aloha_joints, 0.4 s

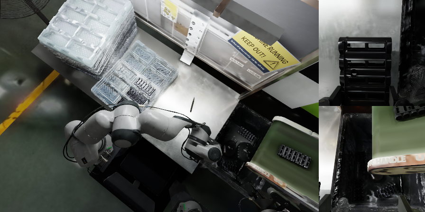R joints -3 -64 -9 -162 -6 127 -6, 350 -449 397, 50 -1 -87, -2 -100 0, 89. L joints -25 47 -40 -94 37 129 -81, 358 -203 71, 1 -3 -100, 2 -100 3, 65. Camera 245 58 1243, 18 12 -98, 59 -81 0
[-0.435, 0.826, -0.706, -1.644, 0.649, 2.255, -1.422, 0.73, -0.044, -1.123, -0.166, -2.830, -0.097, 2.223, -0.108, 1.00]

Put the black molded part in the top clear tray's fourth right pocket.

[-0.038, 0.529, -0.895, -1.945, 0.514, 2.222, -0.880, 0.28, -0.044, -1.123, -0.166, -2.830, -0.097, 2.223, -0.108, 1.00]
